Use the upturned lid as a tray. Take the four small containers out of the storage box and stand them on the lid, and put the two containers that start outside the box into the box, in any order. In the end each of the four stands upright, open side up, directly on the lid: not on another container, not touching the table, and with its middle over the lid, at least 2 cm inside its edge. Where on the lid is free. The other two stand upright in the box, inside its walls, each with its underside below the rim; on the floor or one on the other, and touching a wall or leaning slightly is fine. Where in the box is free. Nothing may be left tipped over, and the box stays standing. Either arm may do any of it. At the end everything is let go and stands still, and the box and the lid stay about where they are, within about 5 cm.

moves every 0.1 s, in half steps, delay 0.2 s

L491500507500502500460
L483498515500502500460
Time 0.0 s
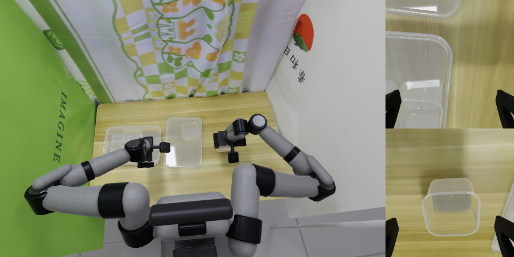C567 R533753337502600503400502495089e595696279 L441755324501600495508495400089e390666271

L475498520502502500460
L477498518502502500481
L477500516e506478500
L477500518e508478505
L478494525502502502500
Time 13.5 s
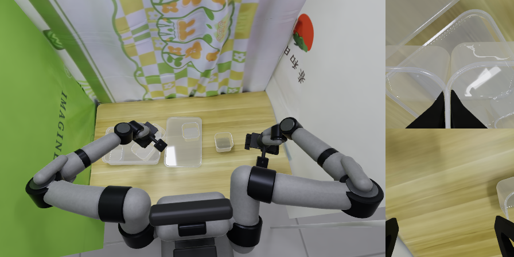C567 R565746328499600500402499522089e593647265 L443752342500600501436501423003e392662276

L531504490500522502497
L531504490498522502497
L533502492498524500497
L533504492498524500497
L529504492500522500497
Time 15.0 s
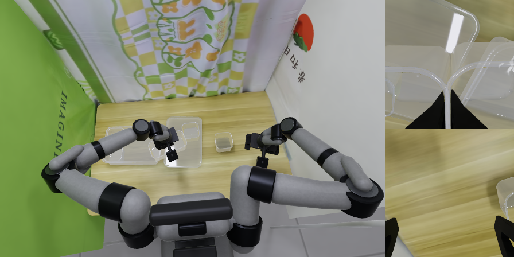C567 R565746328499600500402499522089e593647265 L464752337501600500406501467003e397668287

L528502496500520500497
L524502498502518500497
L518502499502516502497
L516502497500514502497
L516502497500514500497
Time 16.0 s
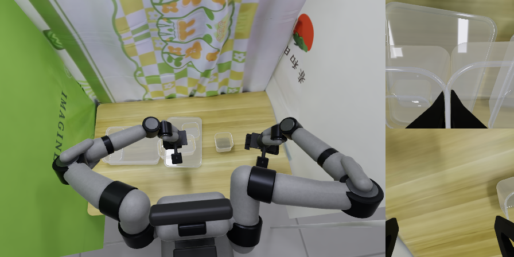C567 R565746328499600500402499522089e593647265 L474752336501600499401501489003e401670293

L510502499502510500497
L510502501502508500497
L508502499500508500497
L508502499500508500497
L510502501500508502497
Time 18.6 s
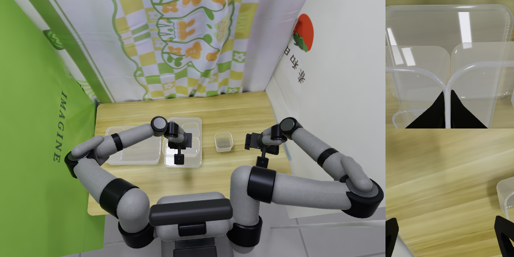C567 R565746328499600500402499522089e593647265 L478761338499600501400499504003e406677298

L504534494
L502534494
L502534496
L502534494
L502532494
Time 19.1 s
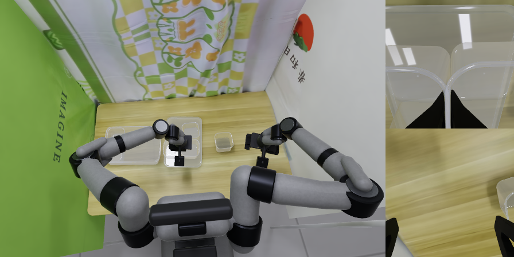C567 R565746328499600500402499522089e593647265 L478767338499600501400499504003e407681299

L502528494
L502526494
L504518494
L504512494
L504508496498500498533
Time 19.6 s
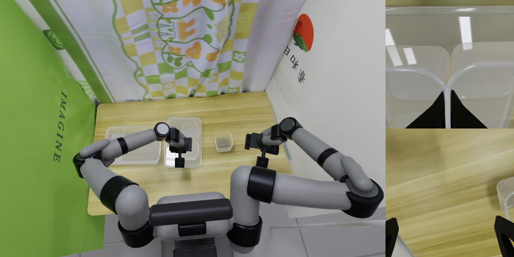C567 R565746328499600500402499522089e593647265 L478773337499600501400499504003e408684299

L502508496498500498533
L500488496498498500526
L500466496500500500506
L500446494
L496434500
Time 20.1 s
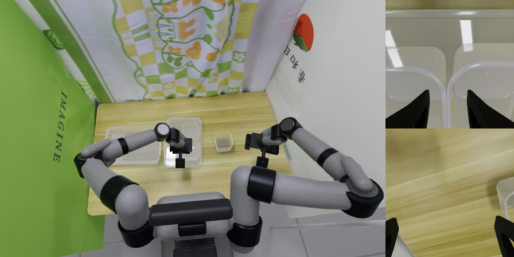C567 R565746328499600500402499522089e593647265 L479772336500600500400500504035e408684299

L497436518500496500500
L498442532500494500500
L498464534
L498484528500496500500
L504492524498496500500
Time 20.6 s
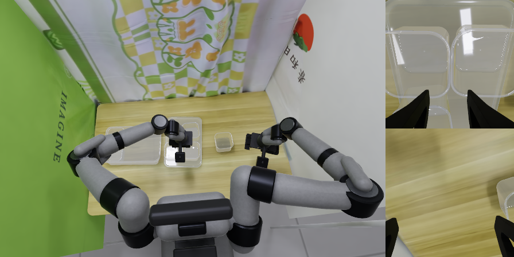C567 R565746328499600500402499522089e593647265 L478757342500600501400500501035e407677300

L504492524
L505494520500496500500
L505496518
L503496522498496500500
L502496528
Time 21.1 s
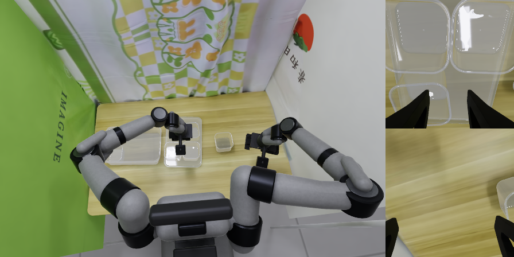C567 R565746328499600500402499522089e593647265 L479756347500600501400500499035e410677302

L505496522498496500500
L505498518
L505498518500496498500
L503498516
L503498514
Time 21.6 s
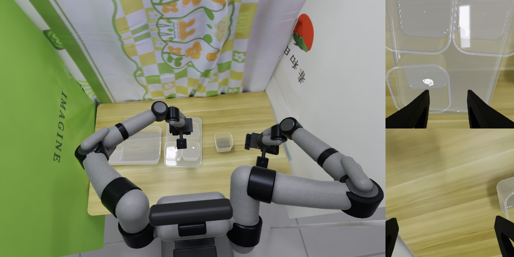C567 R565746328499600500402499522089e593647265 L479755354500600501400500495035e412677304

L503498514498498500500
L503498512
L503500510
L503500508500498500500
L503498508
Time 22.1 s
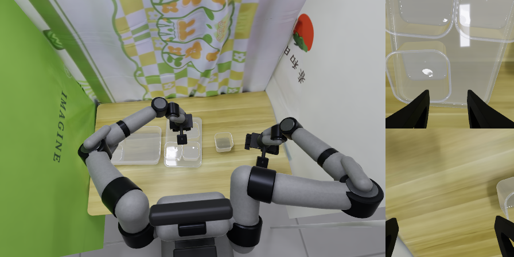C567 R565746328499600500402499522089e593647265 L480754358500600501400500494035e414678306

L501498508
L501500508
L502500506498498500500
L502500506
L501498508
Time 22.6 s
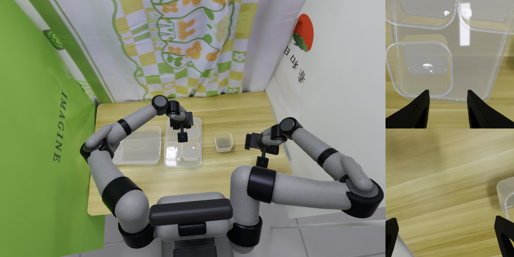C567 R565746328499600500402499522089e593647265 L480754361500600501400500493035e416678307

L501500508500498500500
L503500508
L501500508
L501498508
hold
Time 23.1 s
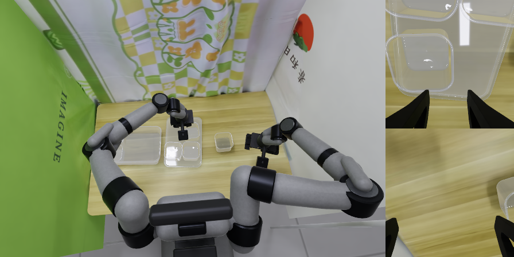C567 R565746328499600500402499522089e593647265 L480753363500600501400500491035e417678308

hold
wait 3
L496512496498498500500
L494524494498496500500
L495528492
L494530494
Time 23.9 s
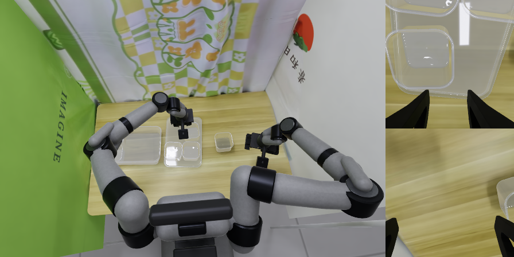C567 R565746328499600500402499522089e593647265 L480754363500600500400500491035e417679308

L496532496
L498534496
L496536494500496500500
L502536496
L502534498
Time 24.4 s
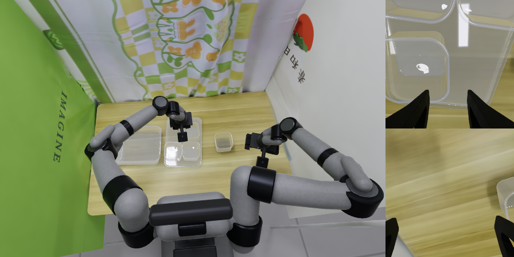C567 R565746328499600500402499522089e593647265 L479761362499600500401499490035e417683308

L502536496
L502534496
L502536496
L502534498
L504532496
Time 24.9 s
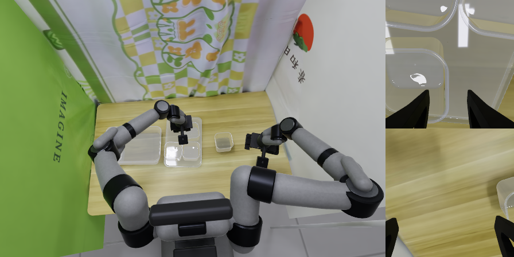C567 R565746328499600500402499522089e593647265 L478769363499600501401499489035e418686308

L502528494
L502526496
L502518496500500498465
L502512496500500498465
L502506498500500498479
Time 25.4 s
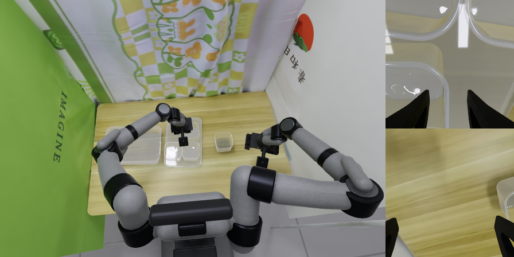C567 R565746328499600500402499522089e593647265 L479774363499600501401499489022e419689308

L500504498
L500488498
L500470498
L500446496
L496430502
L496424506
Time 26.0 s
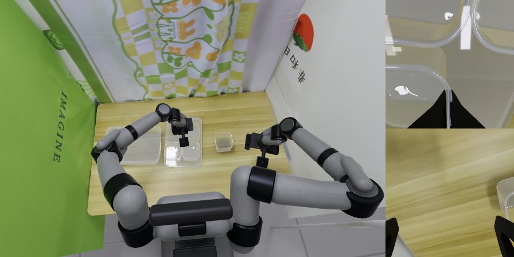C567 R565746328499600500402499522089e593647265 L480770361501600499401501489002e419687308

L496426506
L496434506
L495440508
L496466504
L496484504
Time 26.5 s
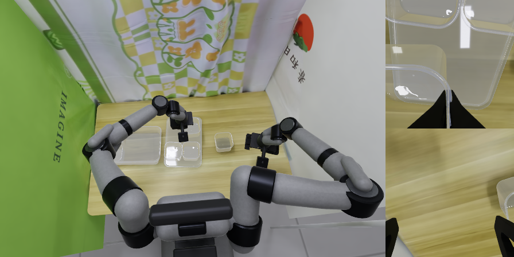C567 R565746328499600500402499522089e593647265 L480754361501600499401501490002e416679307

L498496502
hold
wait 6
L488500495500490500499
L479500491500482500499
L475502490498484502499
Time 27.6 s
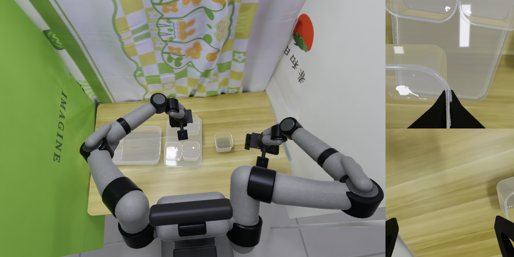C567 R565746328499600500402499522089e593647265 L479752362501600501401501487002e415677306

L473504488498484502499
L475502488500480502499
L471502484500478500499
L477504488500484500499
L479502491500484500499
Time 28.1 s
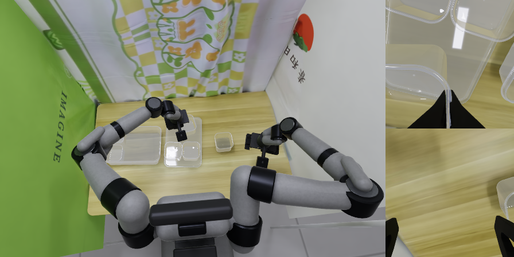C567 R565746328499600500402499522089e593647265 L473752359500600500405500469002e410675302

L477502488500480500499
L473500486500478500499
L477502490500484500499
L479502491500484500499
L479502489500480498499
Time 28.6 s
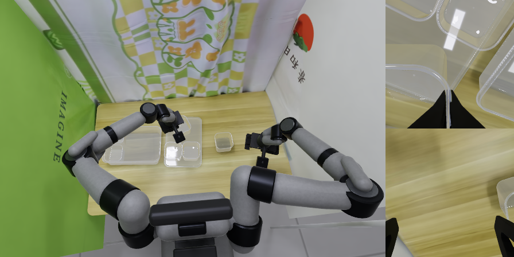C567 R565746328499600500402499522089e593647265 L467752357500600500411500454002e405672297

L473502486500476500499
L477502490500484500499
L481502491500484500499
L479502491502480500499
L473502486500478500499
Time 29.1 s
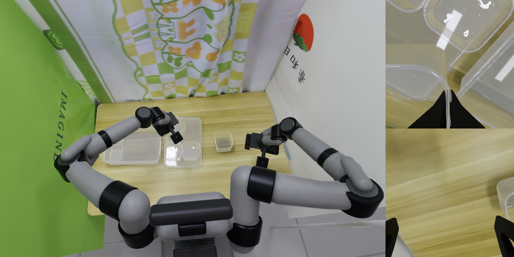C567 R565746328499600500402499522089e593647265 L462752354500600500420500440002e402670293

L479502491500484498499
L478502493500484500499
L477502488500480500499
L473502484500478500499
L479502491502484500499
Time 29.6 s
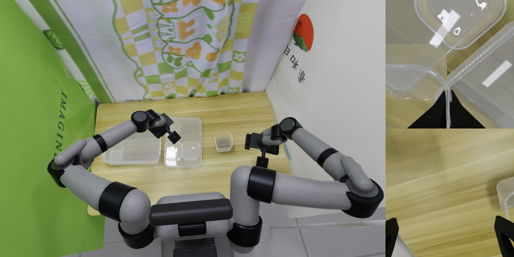C567 R565746328499600500402499522089e593647265 L456752352500600499431499427002e399668289

L479502491502484500499
L479500489500480498499
L471502488500478500499
L476502492502484500499
L483502489500484500499
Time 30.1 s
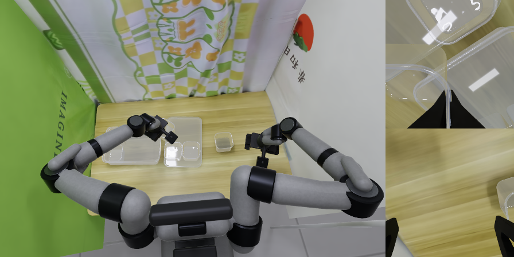C567 R565746328499600500402499522089e593647265 L450752349500600500445500416002e396666285

L479502489500480500499
L473502488500478500499
L479502491502484500499
L481502491502484500499
L479502489500480500499
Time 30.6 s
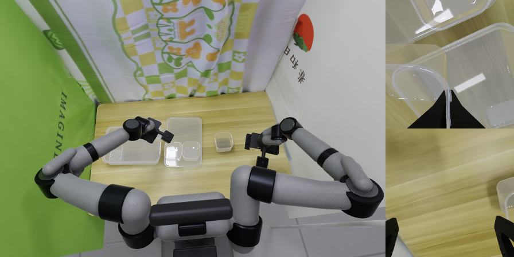C567 R565746328499600500402499522089e593647265 L445752347500600500460500409002e395664281

L471502488500476500499
L479504491500484500499
L481506489500484500499
L479508489500480500499
L473510486500478500499
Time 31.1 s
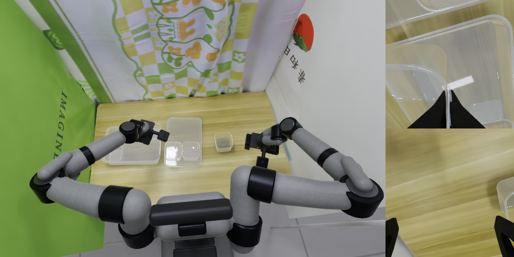C567 R565746328499600500402499522089e593647265 L440751345500600500475500403002e393663278

L477508488500484500499
L483516489500486500499
L483520489500484500499
L479524487500482500499
L481520487500486500499
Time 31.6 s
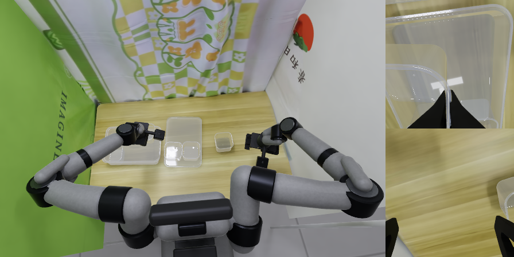C567 R565746328499600500402499522089e593647265 L434753343500600501491501400002e392662276

L491526491500492500499
L498532496
L498538496
L500530498
L500528498
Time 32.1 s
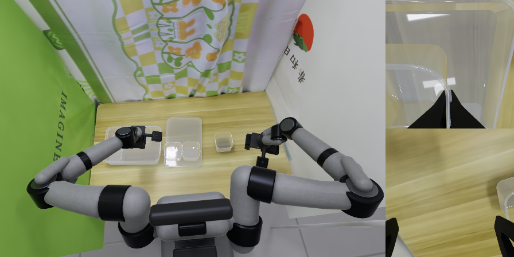C567 R565746328499600500402499522089e593647265 L431759341500600500499500400002e392665276

L502528502
L500530500
L502528498
L502522500
L502522500
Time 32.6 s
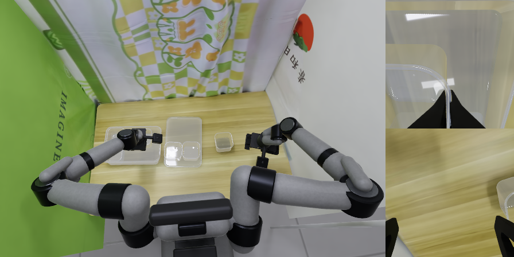C567 R565746328499600500402499522089e593647265 L431764341500600500499500400002e392668277

L502520500
L502520500
L500520500
L500518500
L502516500
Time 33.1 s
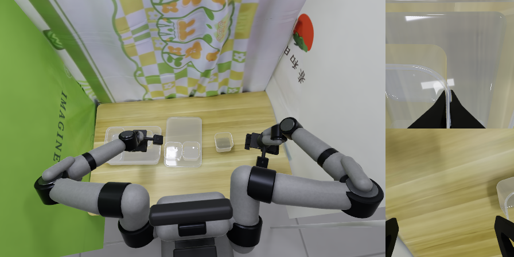C567 R565746328499600500402499522089e593647265 L431768341499600500499500400002e392670278

L504516500
L504516500
L502512500
L502512500
L502514500
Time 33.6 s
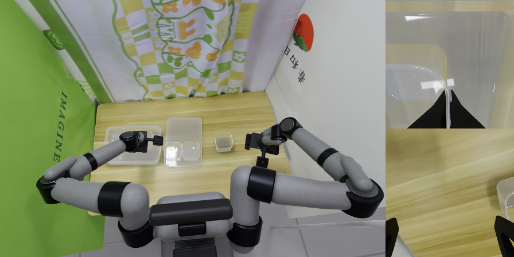C567 R565746328499600500402499522089e593647265 L431770341499600500499500400002e392672279

L504516500
L504516500
L502516500
L502512500
L502510500
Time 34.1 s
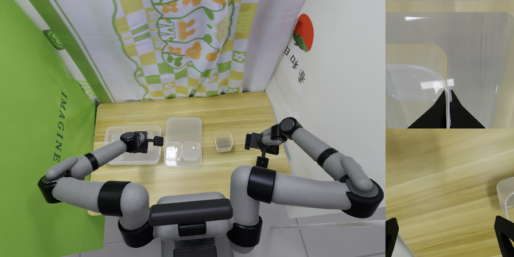C567 R565746328499600500402499522089e593647265 L431772341499600500499500400002e392673279

L504510500
L504510500502502500519
L502508500500502500519
L502506500500502500515
L502506500
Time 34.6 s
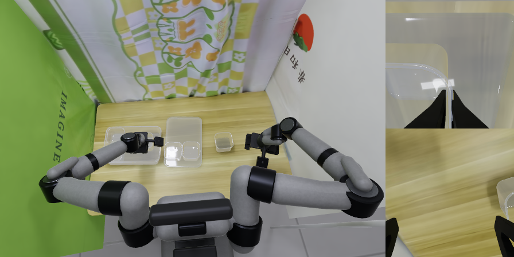C567 R565746328499600500402499522089e593647265 L431773341499600500499500400018e393674280

L502506500
L502506500
L502504498
hold
hold
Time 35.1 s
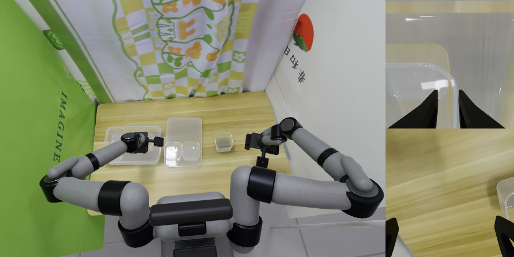C567 R565746328499600500402499522089e593647265 L431774341499600500499500400019e393674280

hold
L500480500
L500460500
L500438500
L494424504
L476430506500498500517
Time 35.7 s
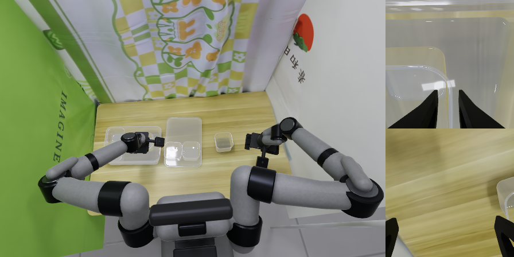C567 R565746328499600500402499522089e593647265 L432769341500600500497500400019e392671278

L455438509502498500517
L451460509502498502510
L458478505
L468488506
L468488506
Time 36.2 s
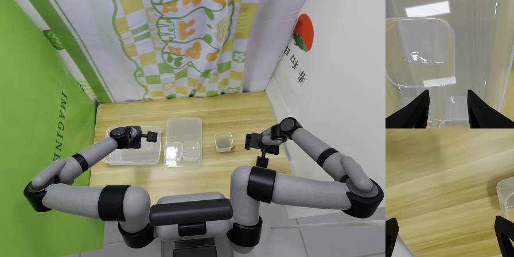C567 R565746328499600500402499522089e593647265 L425757342500600501497501400036e391663273

L466490506
L468492506500500500500
L468492506
L464492506
L464492506
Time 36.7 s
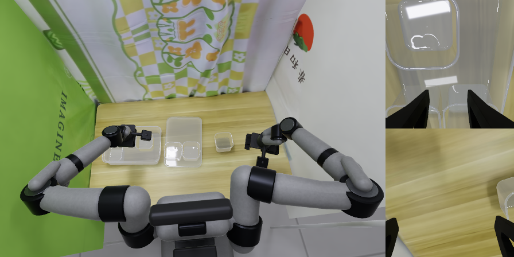C567 R565746328499600500402499522089e593647265 L419756343500600501496501400036e390661271

L468494504
L468494502498500500500
L468494502
L464494506
L466494504
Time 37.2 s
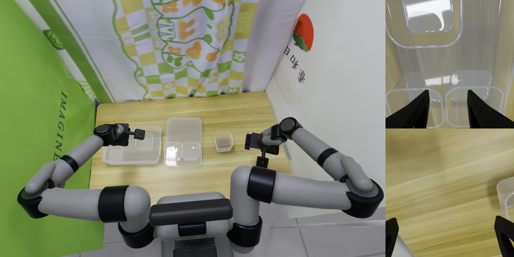C567 R565746328499600500402499522089e593647265 L412755345500600501495501400036e390660269

L468496502
L480494503
L480494503
L480494503500502500500
L476494502
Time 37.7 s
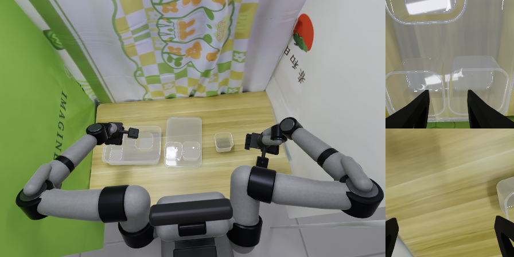C567 R565746328499600500402499522089e593647265 L406755346500600501495501400036e390660268

L476496502
L478496503
L480494503
L482494501
L484494503
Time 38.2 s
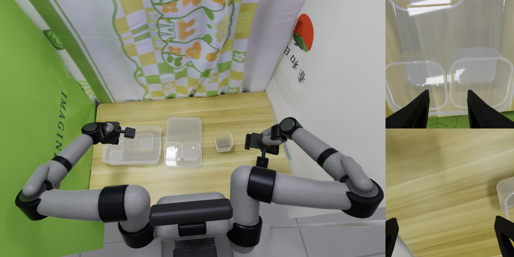C567 R565746328499600500402499522089e593647265 L402754346500600501494501400036e390660268

L484496501
L484496501
L484494501
L484494501
L484494501
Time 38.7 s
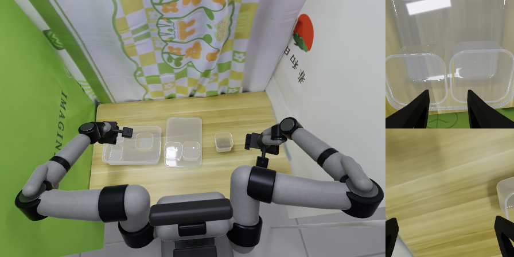C567 R565746328499600500402499522089e593647265 L400754347500600501494501400036e390660268

L484496501
L484494501
L484494503
L484494503
L486496501
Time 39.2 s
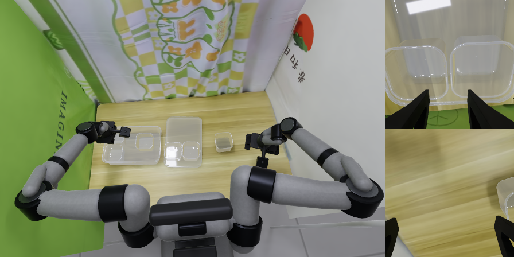C567 R565746328499600500402499522089e593647265 L397754347500600501494501400036e389660267

L490496499
L492496499
L494494500
L494494500
L494496500
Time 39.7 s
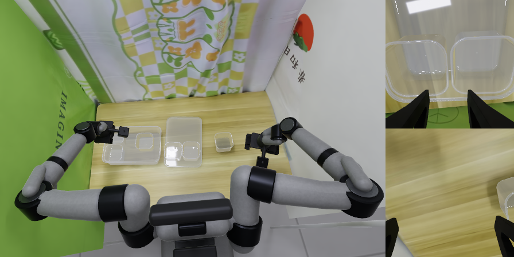C567 R565746328499600500402499522089e593647265 L396754347500600501494501400036e389660267

L496496502
hold
hold
hold
L498512500
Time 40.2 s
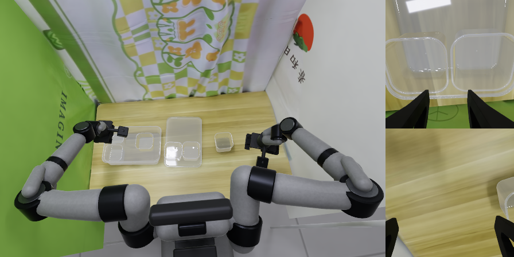C567 R565746328499600500402499522089e593647265 L395753347500600501494501400036e389660267

L498524500500498500500
L498532498500496500500
L504528500
L504528502500496500500
L500532502
L502536500
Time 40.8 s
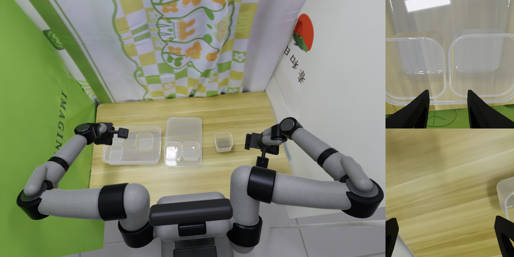C567 R565746328499600500402499522089e593647265 L394758347500600500497500400036e389662269

L504534500
L504532502
L502534502
L504534502
L504534500
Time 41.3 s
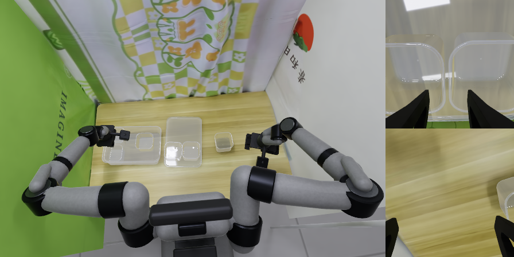C567 R565746328499600500402499522089e593647265 L394766347500600500498500400036e389666271

L506534502
L504524502
L506522502
L504524504
L504520502502498500464
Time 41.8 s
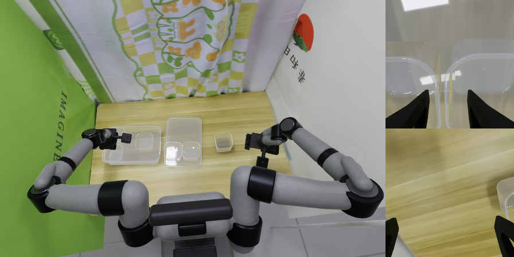C567 R565746328499600500402499522089e593647265 L394773346499600499498499400036e389670273

L504510502502498500464
L504502504502500500478
L504502504
L506506500
L506506500
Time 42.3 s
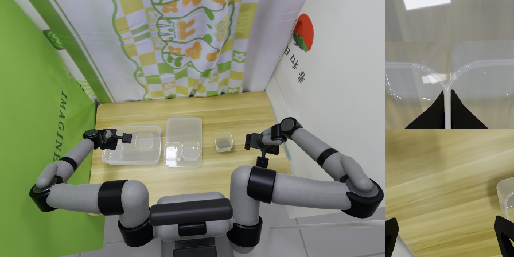C567 R565746328499600500402499522089e593647265 L394774347499600501498500400004e389670274

L506488500
L506468500
L504444498
L496424502
L490416505
L492420503
